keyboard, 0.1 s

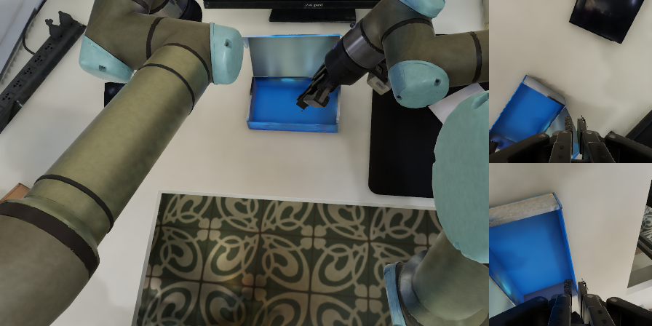R -3 790 474, -60 80 -6, -28 -28 -92, 10. L -176 688 555, 20 95 23, -47 -12 88, 8. Camera 902, -15 91 39, 99 16 0

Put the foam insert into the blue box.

R> a5 e1 L> a5 f1 q1 l1 x1
